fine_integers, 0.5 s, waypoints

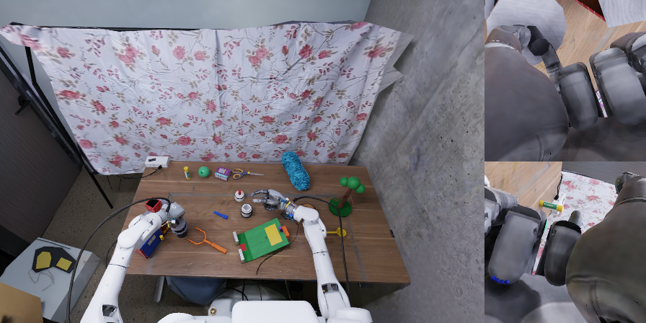R 595 3 217, -20 98 -6, -82 -13 56, 47, tips -62 -140 231, -59 -196 231, -26 -143 131, -7 -150 124, 12 -154 121. L 509 380 141, 8 25 -97, 97 -26 1, 13, tips -50 153 224, -51 176 225, -20 146 129, -1 149 124, 18 153 119. Camera -65 66 1251, 66 -1 -75, 0 -100 0
59487,252,21740,-10944,16458,17226,4682,-6150,-13995,23129,-5924,-19627,23127,-2562,-14252,13081,-687,-15030,12377,1219,-15444,12074,50889,37995,14138,-23566,-18156,-3248,1350,-5040,15298,22393,-5094,17564,22474,-2040,14568,12922,-107,14891,12364,1801,15336,11856

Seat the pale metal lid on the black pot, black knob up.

59488,253,21743,-10945,16446,17246,4841,-6127,-14083,23119,-5923,-19623,23127,-2559,-14245,13091,-691,-15037,12369,1219,-15444,12074,51545,38207,12549,-23570,-18162,-3250,0,-5033,15309,22388,-5075,17514,22458,-2040,14567,12923,-107,14891,12363,1801,15336,11855
